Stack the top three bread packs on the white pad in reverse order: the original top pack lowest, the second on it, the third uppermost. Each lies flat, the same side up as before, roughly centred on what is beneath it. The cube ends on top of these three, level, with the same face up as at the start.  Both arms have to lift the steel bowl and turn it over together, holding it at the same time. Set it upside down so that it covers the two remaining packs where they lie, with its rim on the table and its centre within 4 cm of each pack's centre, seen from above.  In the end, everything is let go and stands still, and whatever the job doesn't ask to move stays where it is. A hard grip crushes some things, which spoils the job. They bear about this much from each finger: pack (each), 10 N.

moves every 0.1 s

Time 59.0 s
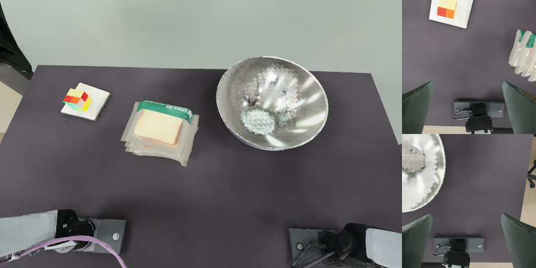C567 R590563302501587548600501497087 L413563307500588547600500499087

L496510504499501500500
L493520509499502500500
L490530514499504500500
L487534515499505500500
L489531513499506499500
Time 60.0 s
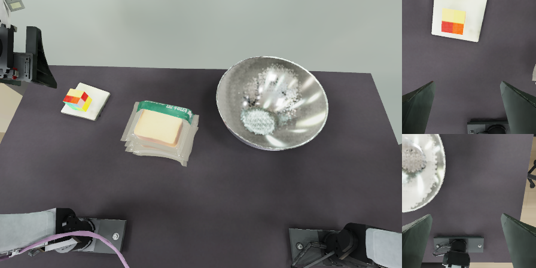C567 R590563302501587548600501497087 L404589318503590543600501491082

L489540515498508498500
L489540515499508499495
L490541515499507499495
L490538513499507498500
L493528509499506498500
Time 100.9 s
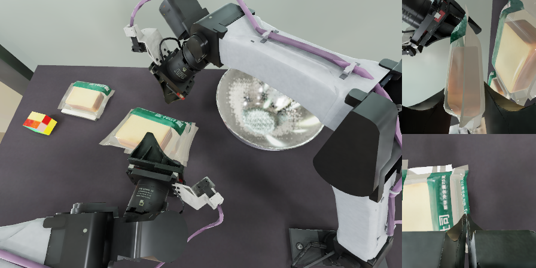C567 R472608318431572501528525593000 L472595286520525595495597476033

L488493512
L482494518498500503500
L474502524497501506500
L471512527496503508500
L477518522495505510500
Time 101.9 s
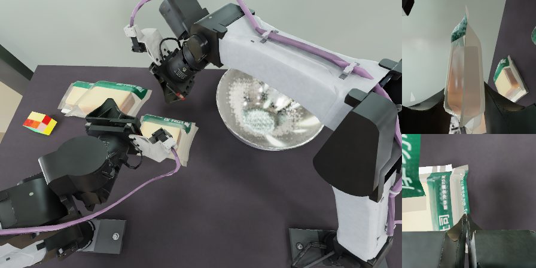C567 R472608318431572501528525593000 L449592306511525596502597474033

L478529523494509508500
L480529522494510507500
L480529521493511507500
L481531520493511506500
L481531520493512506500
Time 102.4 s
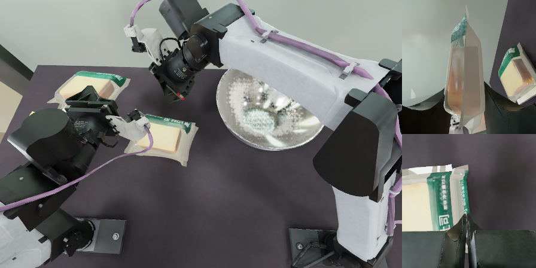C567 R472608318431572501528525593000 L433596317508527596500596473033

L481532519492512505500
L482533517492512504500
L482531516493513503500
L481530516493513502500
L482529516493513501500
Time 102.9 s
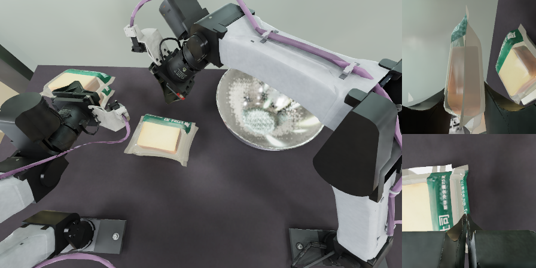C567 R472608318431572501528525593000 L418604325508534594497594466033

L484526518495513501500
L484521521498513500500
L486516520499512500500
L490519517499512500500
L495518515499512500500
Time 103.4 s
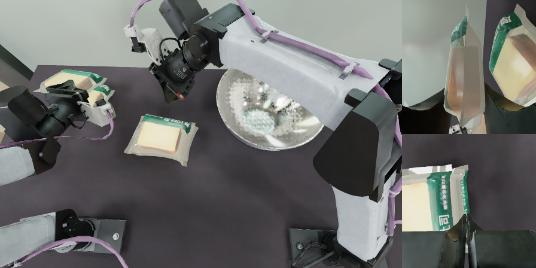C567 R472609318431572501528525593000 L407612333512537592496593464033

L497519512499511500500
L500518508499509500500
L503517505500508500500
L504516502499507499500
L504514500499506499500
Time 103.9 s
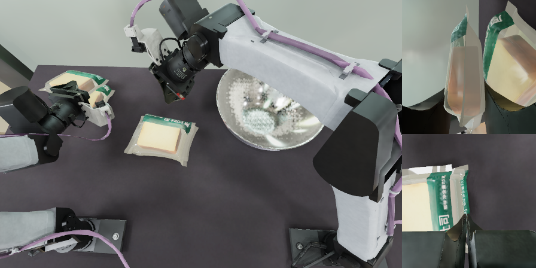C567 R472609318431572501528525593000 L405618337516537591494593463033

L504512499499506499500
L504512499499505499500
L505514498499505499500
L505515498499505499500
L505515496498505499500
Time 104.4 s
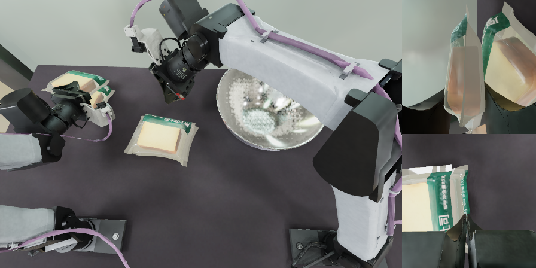C567 R472609318431572501528525593000 L405620338517536592494593464033

L505514495498504499500
L505511495499504499500
L505511494498504499500
L505512493497504499500
L506512493497504499500
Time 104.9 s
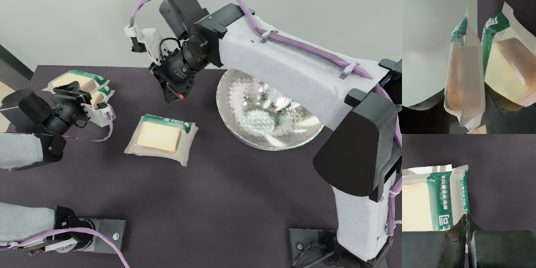C567 R472609318431572501528525593000 L405620338517535592494594466033

L506512493497504499500
L505512493497504499500
L504510494497503499500
L503507495
L502506496
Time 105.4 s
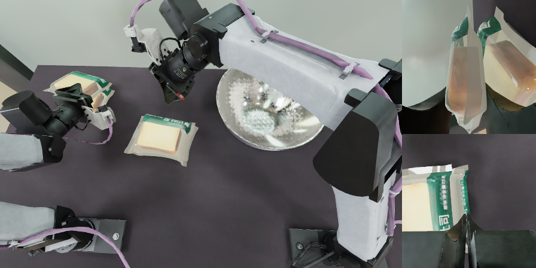C567 R472609318431572501528525593000 L406621337521536591492593465033

L501505497
L501504498
L500504498
L500504498
L500503498
L500503499
L500503499
L500502499
L500502499
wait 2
R499503501 L500501500500499500506
R498506502 L500500500
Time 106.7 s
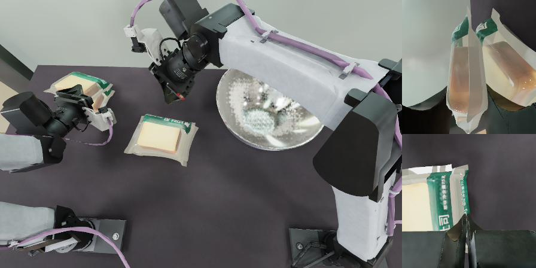C567 R473609318431572501528526593000 L406622337521537591492593464032

R497509503500498500500 L500500500500499500514
R496511505 L500498501
R494511506501497501500 L499495501501499500506
R493507507502497502500 L498493502
R492503507503496503500 L497493498
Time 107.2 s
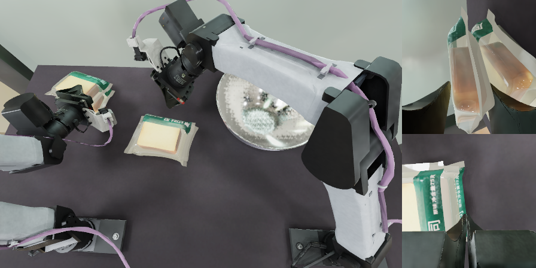C567 R472616319433574498528527592000 L406623336521538590494592462043

R492502507503496504500 L497493494
R492500506503496504500 L496494489
R493499504502497504500 L495495485
R495497504502497503500 L495496484
R495495504502498503500 L496496483502502502500
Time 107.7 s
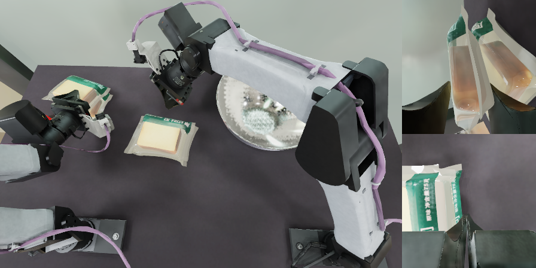C567 R471618320433574498526527593000 L405623331520538590495593462043

R496495503502498503500 L496497483502502502500
R496494502502498503500 L496497482502502503500
R497494502501498503500 L496497480502502503505
R497494502501498503500 L496495477501502502505
R497495502502499503500 L497488478501502502507
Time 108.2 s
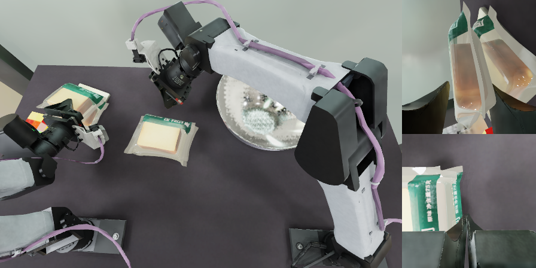C567 R470617320432573497524526593000 L402623322520538590496592462047

R498497502 L498480480502502502500
L501470486503502503500
R502500499 L503460493505502505500
R502500499 L510453498507500507500
R502500499 L515450501507498509500
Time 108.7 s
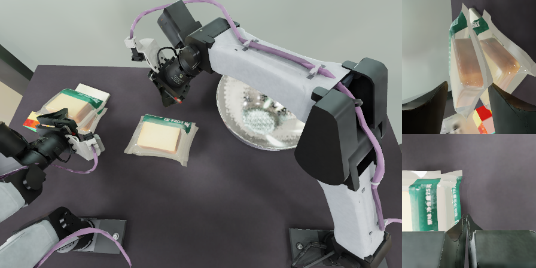C567 R469617320430572498523526594000 L406620312520545587499589454050

R502500499 L522454500506495509500
R502500499 L523457499505492509500
R502500499 L512462502506491508500
L509465499507489507500
R501498500 L514467495507489506500
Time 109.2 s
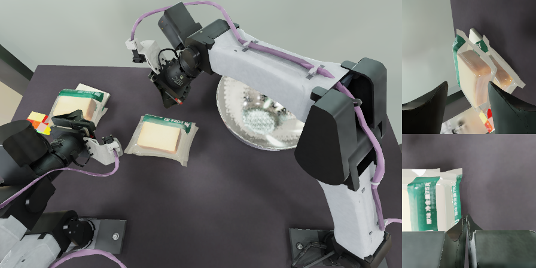C567 R470618320431572497524526594000 L420616307517551584493586449050

R501497501 L513470495507490504500
R500496501 L512469493508489503500
R500496501 L515472489507489502500
R500496500 L512469493509490501500
R500496500 L511468492511489499500
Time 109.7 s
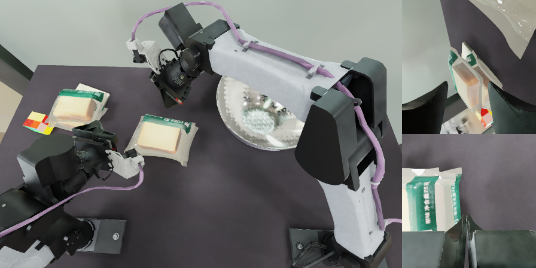C567 R470618320431572497524526594000 L431616300513555583488584447050

R500496500 L515469488511490498500
R500496500 L514470491510492497500
R500496500 L513470490512490495500
R500496500 L518472487511491494500
R500498500 L517475488510493494500
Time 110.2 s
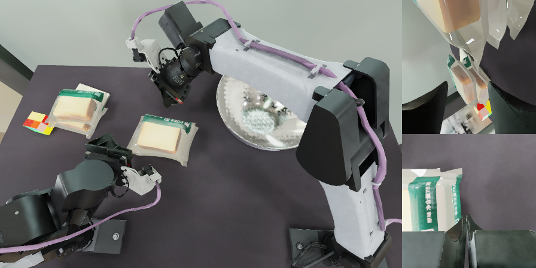C567 R470617320431572498524526594000 L440617291511555583484584447050

L518475488512492492500
L524475485513494490500
L523477488512495490500
L526478488514494487500
L532479485515496486500
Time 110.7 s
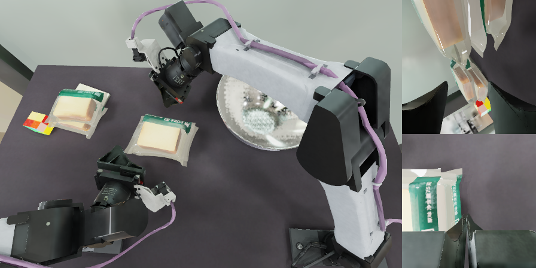C567 R470617320431572498524526594000 L448617283511549587481587454050

L530481487513497486500
L532483489513496484500
L535485490513497483500
L537487490513498484500
L529488493510498486500
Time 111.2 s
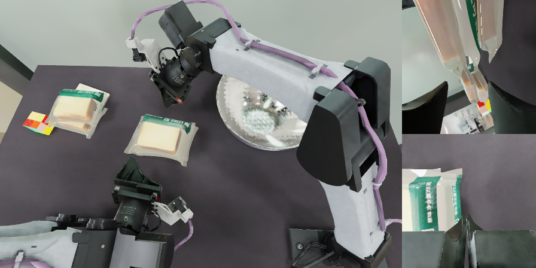C567 R470617320431572498524526594000 L456619277511538592482591464050

L529486496509499485500
L530487498508499486500
L529489498508500489500
L526489498507500491500
L525488498507501491500
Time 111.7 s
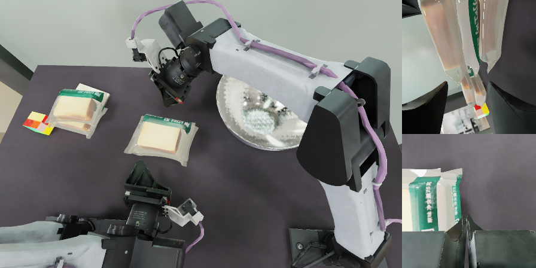C567 R470617320431572498524526594000 L461620276512532594488594469050

L524488498506501491500
L524488498506501492500
L524488498506501492500
L523488498505501492500
L520487498505500493500
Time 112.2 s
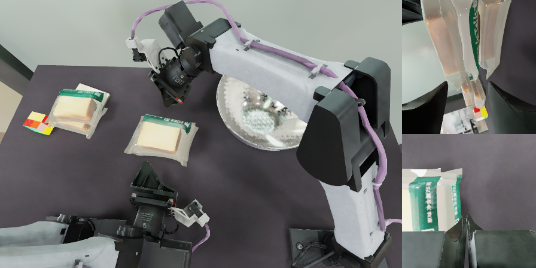C567 R470617320431572498524526594000 L465621276513529595489595472050

L517487498504500493500
L516487498504501493500
L515487498503501493500
L514487499503501495500
L512489499503501495500
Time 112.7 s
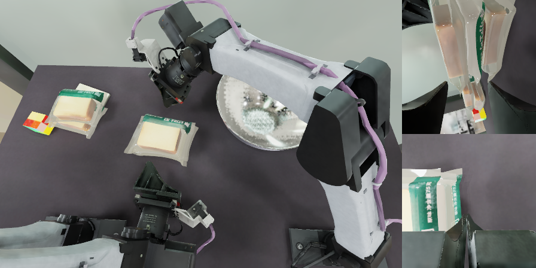C567 R470617320431572498524526594000 L467619276514527595493596474050

L507492500502501497500
L504495500
L502496500
L502498500
hold
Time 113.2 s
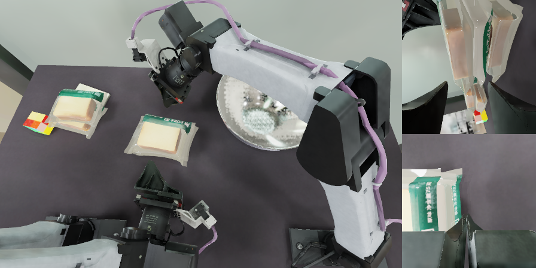C567 R470617320431572498524526594000 L469618276515525596494597476050

hold
hold
hold
L493499501497498497500
L485497502494496495500
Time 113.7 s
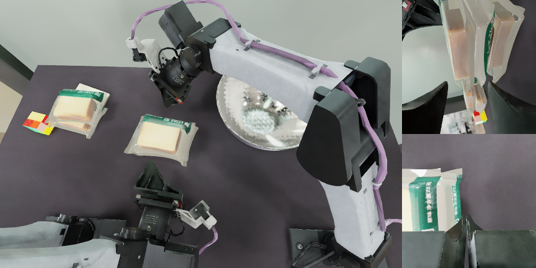C567 R470617320431572498524526594000 L468616276516525596496597476050

L474497506490493491500
L467500508486489487500
L459505512483487488500
L455511514482486489500
L456516514481485490500
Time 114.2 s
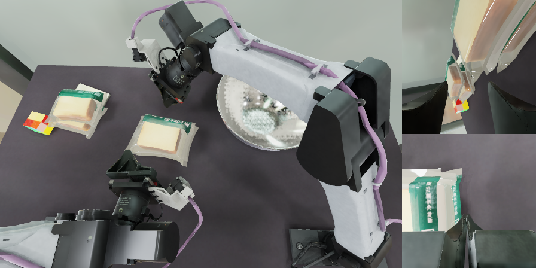C567 R470617320431572498524526594000 L456611281507536593523590463050

L457520513481486494500
L459523512481488495500
L460525511480489495500
L463526511480490494500
L466527510480491492500
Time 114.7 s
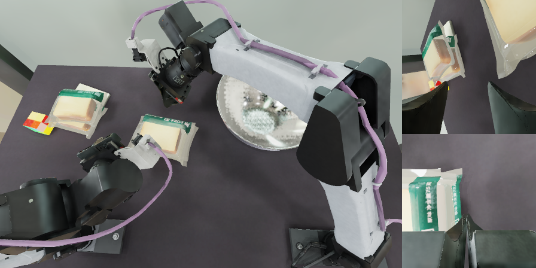C567 R470617320431572498524526594000 L438613290491552585549576458050

L468529508479493491500
L469529506479494490500
L471529505479495488500
L474527504480496485500
L477522505482496483500
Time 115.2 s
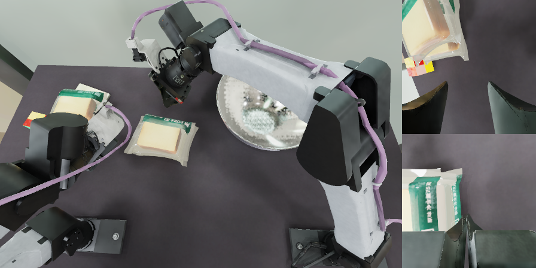C567 R470617320431572498524526594000 L419619294481569570570559460050

L480517506484496480500
L481515508486496479496
L481514508487496477500
L482515509489496476500
L483514509490496476500
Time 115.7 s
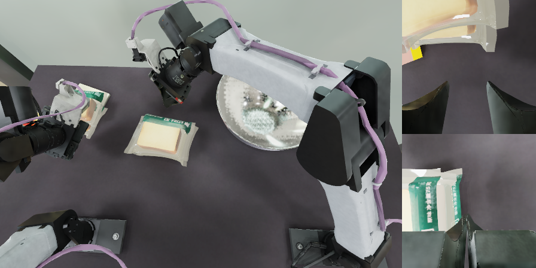C567 R470617320431572498524526594000 L404624296486584552588535468047

L494512506493500481500
L498511507495500482500
L498513506495500483500
L496514506495498483500
L500512504496499486500
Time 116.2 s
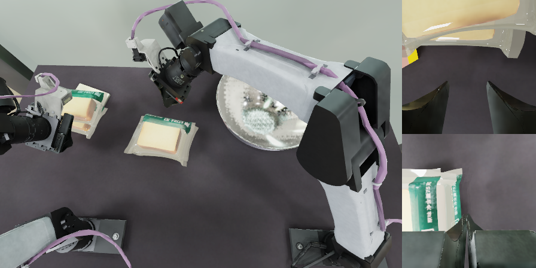C567 R470617320431572498524526594000 L397628299496589545594518473047

L503510504497499487500
L504510504497499487500
L504511504497498487500
L505511503497498488500
L505511503497498488500
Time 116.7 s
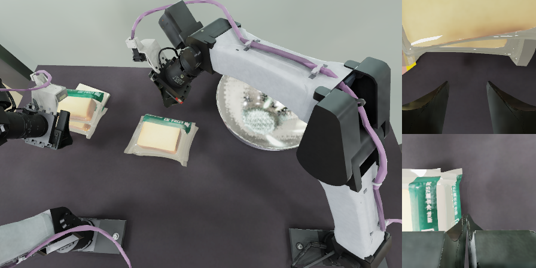C567 R470617320431572498524526594000 L395630301502591542596510475047

L505510503497497488500
L506509502497498489500
L508507500498498490500
L508505499499499491500
L508504499499499492500
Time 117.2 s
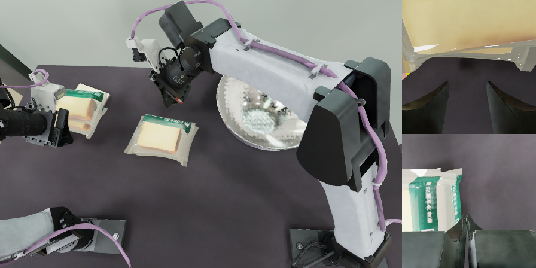C567 R470617320431572498524526594000 L394632302504591541597506477047

L508504499499499492500
L508505498499499493500
L507504498499500494500
L505502499500500496500
L503502499
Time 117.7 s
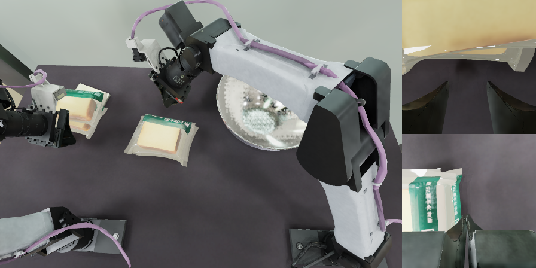C567 R470617320431572498524526594000 L396633302510591540597500477047

hold
hold
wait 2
L500503502
L501504505
L502505509
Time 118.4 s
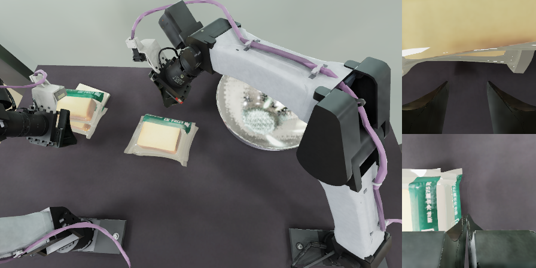C567 R470617320431572498524526594000 L396634302511591540598498478047

L502504513
L502502516
L501500518
L500498519
L499497519
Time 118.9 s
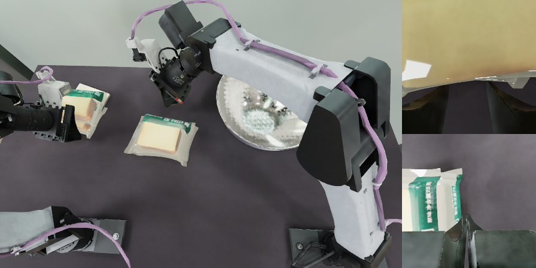C567 R470617320431572498524526594000 L398635307512591539597496478047

L499497519
L499497520501500503500
L500497520501500503500
L500497520501500503500
L500497520501500503500
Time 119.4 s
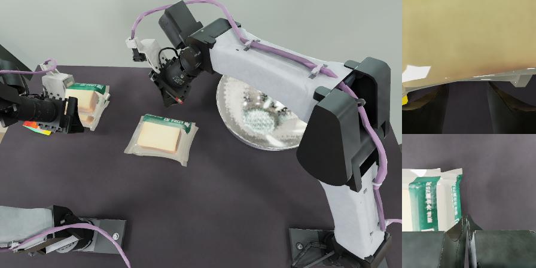C567 R470617320431572498524526594000 L398635313512591539597496478047

L499497520501500503500
L499497520501500503500
L500497520501500503500
L500497518501500503500
L500498516
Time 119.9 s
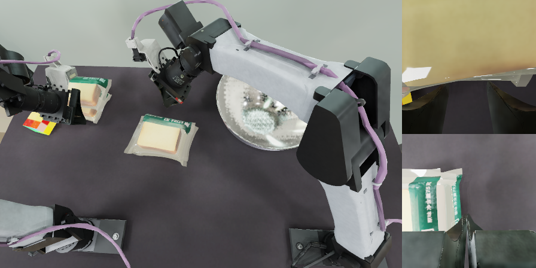C567 R470617320431572498524526594000 L399635319512591540597497478047

L500498512
L499498508
L498495502
L497492498
L496488491
L495484486501501503500
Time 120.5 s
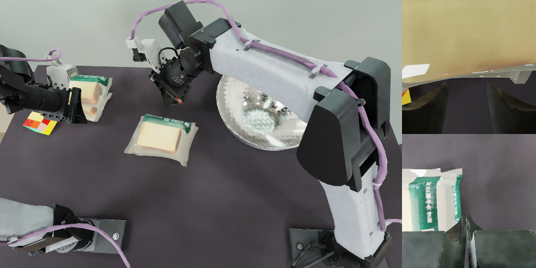C567 R470617320431572498524526594000 L399634319512591539598496478047

L494484490502501503500
L496490493501501503500
L500497494
L500498495
L500497495
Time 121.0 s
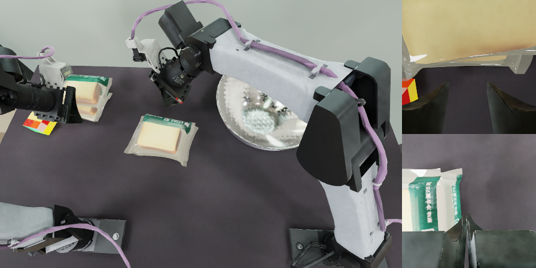C567 R470617320431572498524526594000 L398631318511591540598497479047

L500497496
L500497496
L500499496
L500501496
L500502497
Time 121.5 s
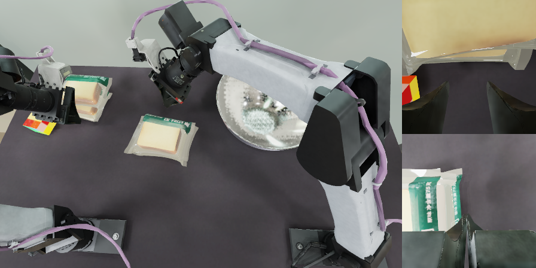C567 R470617320431572498524526594000 L398630317510591540598499478047

L501502499
L501501500
hold
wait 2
L502497495502502503500
L505495490504504506500
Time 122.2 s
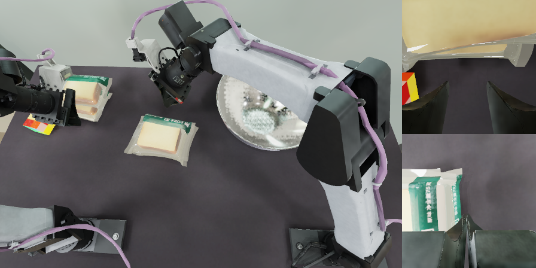C567 R470617320431572498524526594000 L398631315509591539597500478047

L512490485507508511500
L516486484509511515500
L523486481509512518500
L525486481508512519500
L516491487505508515500
